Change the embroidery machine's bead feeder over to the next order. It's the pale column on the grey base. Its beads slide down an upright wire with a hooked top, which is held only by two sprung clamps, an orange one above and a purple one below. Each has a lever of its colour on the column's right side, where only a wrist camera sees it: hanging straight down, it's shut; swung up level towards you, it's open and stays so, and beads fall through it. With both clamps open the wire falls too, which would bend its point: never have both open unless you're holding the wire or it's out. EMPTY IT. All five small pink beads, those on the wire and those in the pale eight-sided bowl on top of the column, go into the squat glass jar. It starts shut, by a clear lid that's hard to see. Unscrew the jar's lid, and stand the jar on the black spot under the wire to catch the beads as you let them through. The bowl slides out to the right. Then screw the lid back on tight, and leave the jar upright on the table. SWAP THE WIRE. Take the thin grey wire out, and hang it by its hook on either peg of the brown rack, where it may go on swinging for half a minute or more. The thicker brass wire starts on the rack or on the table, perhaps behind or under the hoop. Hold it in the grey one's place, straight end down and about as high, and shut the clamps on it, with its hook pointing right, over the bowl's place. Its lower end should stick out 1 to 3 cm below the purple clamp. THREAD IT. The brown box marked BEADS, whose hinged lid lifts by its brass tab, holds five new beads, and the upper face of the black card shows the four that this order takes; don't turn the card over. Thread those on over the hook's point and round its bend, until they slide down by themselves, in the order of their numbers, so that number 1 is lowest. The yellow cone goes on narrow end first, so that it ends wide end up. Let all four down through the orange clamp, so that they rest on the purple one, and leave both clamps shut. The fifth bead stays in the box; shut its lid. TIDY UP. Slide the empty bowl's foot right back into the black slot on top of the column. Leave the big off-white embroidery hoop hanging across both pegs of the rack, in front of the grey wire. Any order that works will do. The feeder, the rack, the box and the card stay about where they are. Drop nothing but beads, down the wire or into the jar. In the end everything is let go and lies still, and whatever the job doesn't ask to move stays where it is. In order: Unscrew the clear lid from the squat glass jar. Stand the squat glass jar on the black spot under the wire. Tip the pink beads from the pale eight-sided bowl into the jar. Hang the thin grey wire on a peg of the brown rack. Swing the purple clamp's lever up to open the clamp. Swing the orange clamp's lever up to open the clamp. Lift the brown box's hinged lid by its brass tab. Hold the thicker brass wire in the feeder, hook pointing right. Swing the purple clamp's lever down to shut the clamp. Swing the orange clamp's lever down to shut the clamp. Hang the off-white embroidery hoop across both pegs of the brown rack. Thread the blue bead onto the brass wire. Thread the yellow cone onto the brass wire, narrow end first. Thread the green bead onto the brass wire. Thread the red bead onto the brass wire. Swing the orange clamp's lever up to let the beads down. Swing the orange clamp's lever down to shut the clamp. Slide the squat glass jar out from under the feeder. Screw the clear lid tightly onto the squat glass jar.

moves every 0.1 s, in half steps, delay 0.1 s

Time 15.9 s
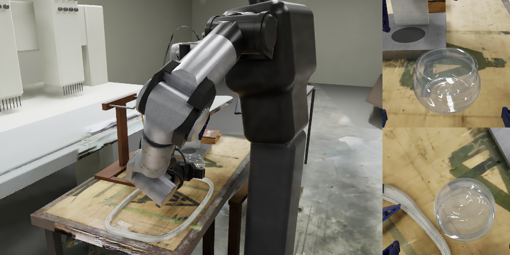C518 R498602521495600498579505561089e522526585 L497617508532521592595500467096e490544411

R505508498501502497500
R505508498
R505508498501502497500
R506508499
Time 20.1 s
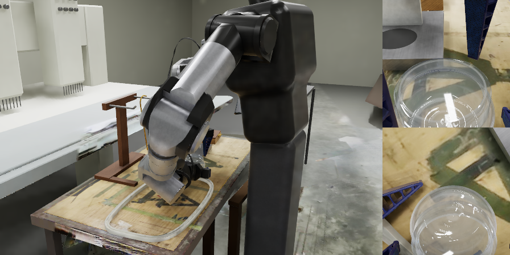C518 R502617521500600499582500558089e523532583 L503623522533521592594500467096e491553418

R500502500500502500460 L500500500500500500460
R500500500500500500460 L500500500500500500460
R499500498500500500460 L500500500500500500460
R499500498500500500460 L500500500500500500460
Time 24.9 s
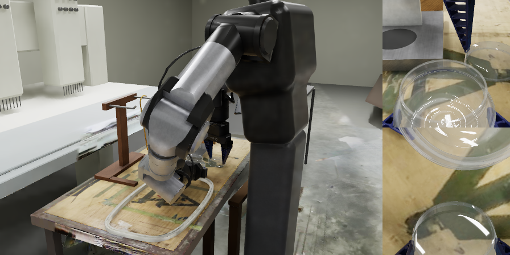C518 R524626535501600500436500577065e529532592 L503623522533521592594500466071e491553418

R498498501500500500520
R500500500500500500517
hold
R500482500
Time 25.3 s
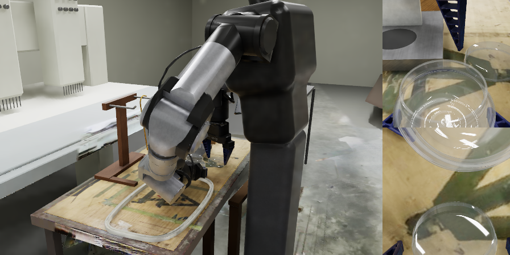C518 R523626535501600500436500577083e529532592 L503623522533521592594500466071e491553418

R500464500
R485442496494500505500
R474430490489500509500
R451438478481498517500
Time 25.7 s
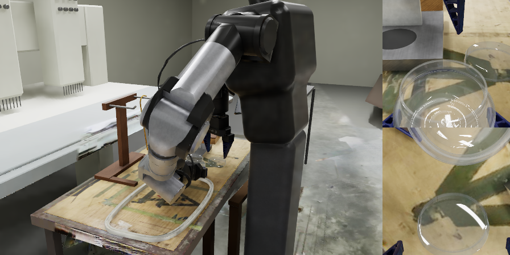C518 R522617534499600497436501577083e529528594 L503623522533521592594500466071e491553418

R436450469476498524500
R432454469472498526500
R435454467472498526500e536502537
R439450470472500526500e538508536
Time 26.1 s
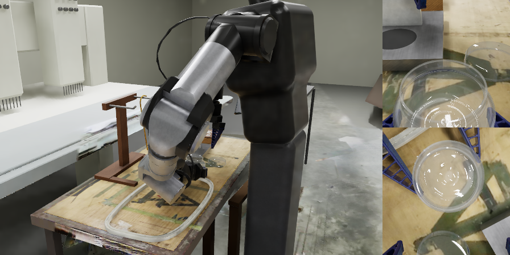C518 R509607528483596480434504575083e533523601 L503623522533521592594500466071e491553418

R445448470471498524500
R447444475472498526500
R450442476474500525500
R460440478474500525500
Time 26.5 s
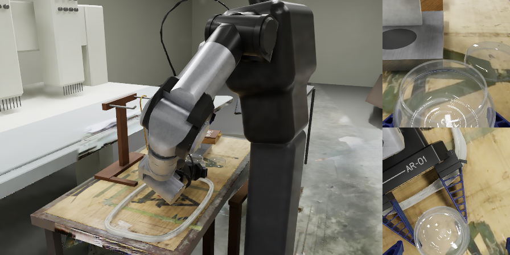C518 R497596522466585461432507573083e541524608 L503623522533521592594500466071e491553418

R462436479472500526500
R471432484472500526500
R476426485475500527500
R489420490475502527500
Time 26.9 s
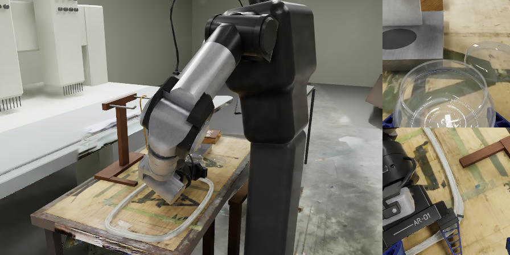C518 R489582518451568445431508572083e551525614 L503623522533521592594500466071e491553418

R497414493474502525500e565516524
R506412504474500525500
R508410512473500527500
R515418535474498525500
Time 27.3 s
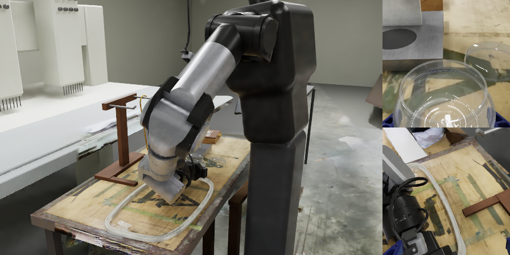C518 R488563517440546435430508571083e564525619 L503623522533521592594500466071e491553418

R520424550474494525500
R518450564482494519500
R517476569488494512500
R515482572491494509500
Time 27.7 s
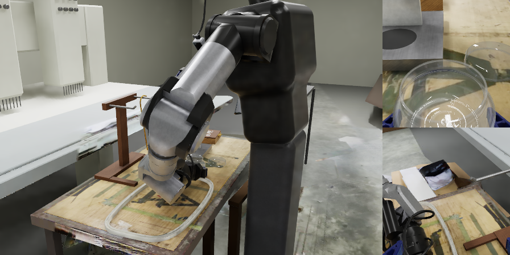C518 R492550526438524425425508565083e582512623 L503623522533521592594500466071e491553418

R517494578494494507500
R518504580498492505500
R515508579497492503500
R507504550
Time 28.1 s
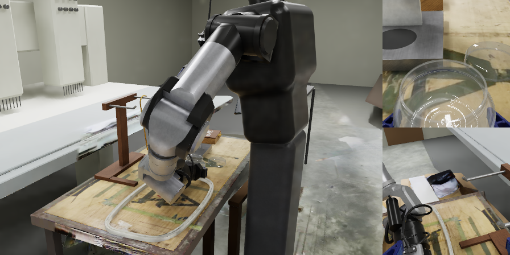C518 R496548541442517420420507560083e586495622 L503623522533521592594500466071e491553418

R507510550501496502500
R514510557499490503500e518516501
R512516576501492502500e519522503
R505510550
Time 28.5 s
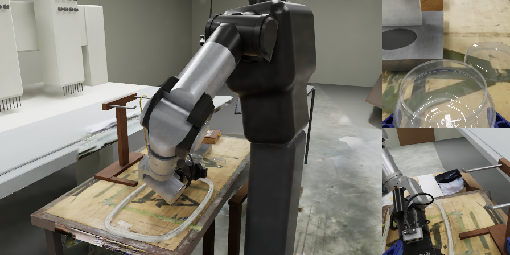C518 R499550551447515417416506554083e589496622 L503623522533521592594500466071e491553418

R506514548501494502500
R515522554502488504500
R513532569503488501500
R508520542502494499500
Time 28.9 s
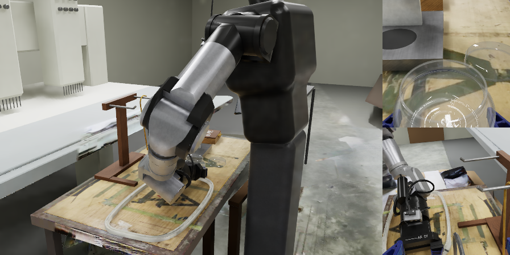C518 R502553562453515413413504548083e588498623 L503623522533521592594500466071e491553418

R506524539504492500500e493524503
R513530540504488500500e486530504
R506530543504492500500
R506524534504492500500
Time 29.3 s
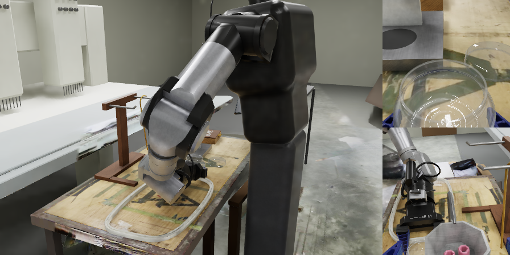C518 R504559571459517410409502542083e585503623 L503623522533521592594500466071e491553418

R505520526503492501500
R504518520503494501500
R505516515504496500500
R504514514
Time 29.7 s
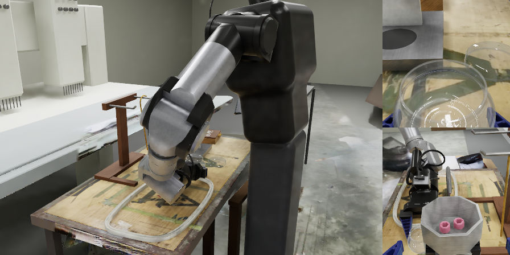C518 R505563575464519409407501537083e581506624 L503623522533521592594500466071e491553418

R502510510502496499500
R504510509
R502510510502496499500
R503512512
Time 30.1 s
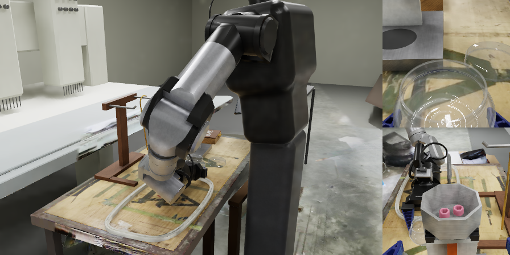C518 R506565578466521408406501535083e579507624 L503623522533521592594500466071e491553418

R501506506
hold
hold
hold
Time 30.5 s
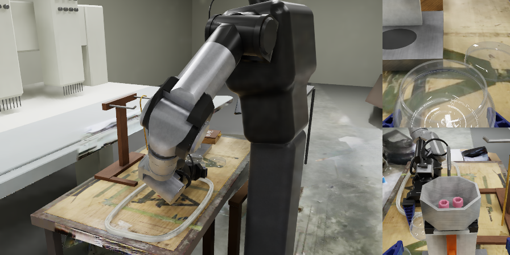C518 R506566579467521408406501534083e578508624 L503623522533521592594500466071e491553418

R499500492
R495500485
R491500469
R487500462
R491498469
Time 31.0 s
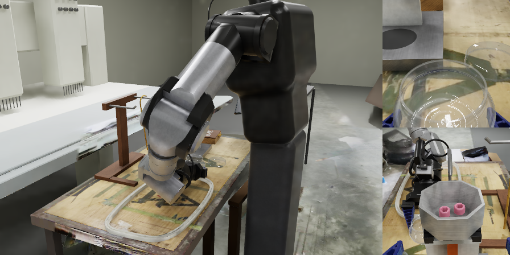C518 R505567574467522408406501534083e578508623 L503623522533521592594500466071e491553418

R491496475
R489496476
R490496478
R493496484
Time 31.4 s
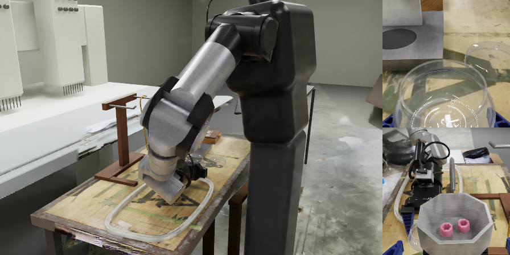C518 R503567569467522408406501534083e578507623 L503623522533521592594500466071e491553418

R494496487
R492498486
R493498484
R494496487
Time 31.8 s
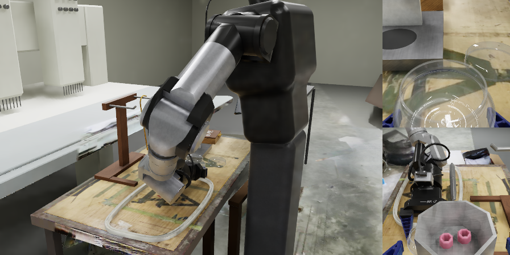C518 R502567567467522408406501534083e577507623 L503623522533521592594500466071e491553418

R496496491
R494496492
R496498495
R497498497
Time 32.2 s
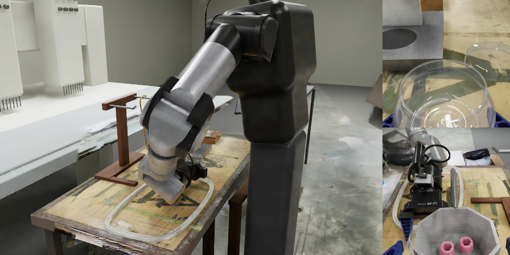C518 R502567565467522408406501534083e577507623 L503623522533521592594500466071e491553418

hold
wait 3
R498498501500498500494
R500498500500498500494
R500498500501500502488
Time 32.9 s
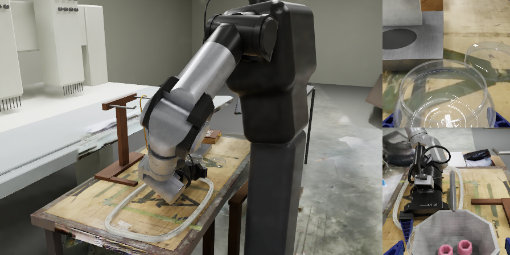C518 R501567565467521408406501534080e576507623 L503623522533521592594500466071e491553418

R500500500500500500488
R501500502500500500488
R501500502500500500488
R501500502500500500488
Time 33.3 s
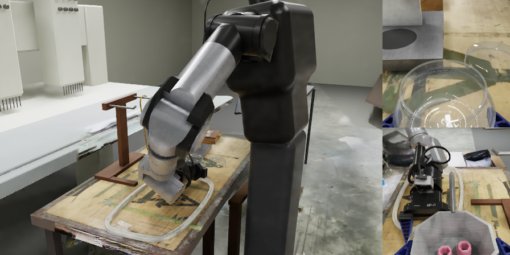C518 R501567565467521408406500533064e576507623 L503623522533521592594500466071e491553418

R501500502500500500488
R501500502500500500488
R501500502500500500494
R503500501500500500494
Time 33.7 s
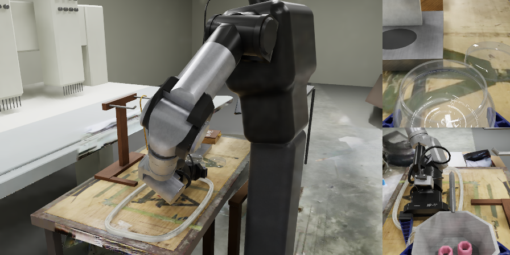C518 R501567565467521408406500533058e576507623 L503623522533521592594500466071e491553418

R502500499500500500494
R500500500500500500504
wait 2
R502500504 L500490500
R502500505 L500478500
R504500509 L503472507
